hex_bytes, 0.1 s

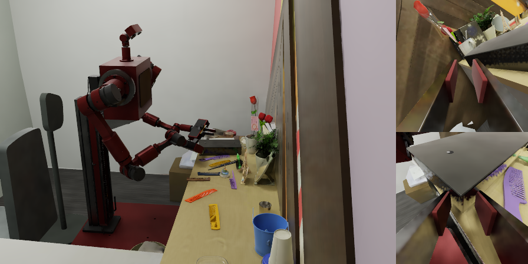R 10 851 2001, 56 57 60, 73 0 -69, 33. L 96 811 2216, 83 -6 -55, -45 51 -73, 20. Camera 882, 0 34 94, 100 0 0

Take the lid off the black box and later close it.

800800800800800800AA481C8377F97A688889FC91
